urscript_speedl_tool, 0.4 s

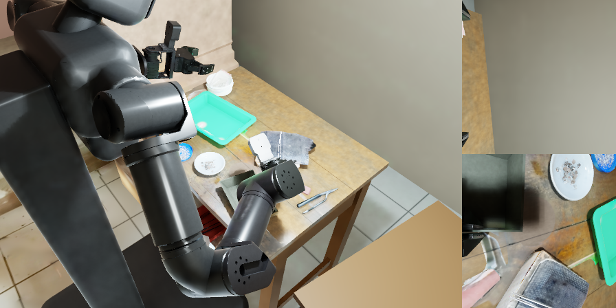R 91 872 720, -14 81 56, 91 -11 40, 2. L -77 692 1127, 84 25 49, 50 0 -87, 107. Camera 920, 0 72 70, 100 0 0

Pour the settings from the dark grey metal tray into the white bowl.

speedl(in_tool([-0.015, -0.004, 0.023, 0.00, 0.00, 0.00]), a=5) # right
rq_move(255) # right
speedl(in_tool([0.000, 0.000, 0.000, 0.00, 0.00, 0.00]), a=5) # left
rq_move(0) # left
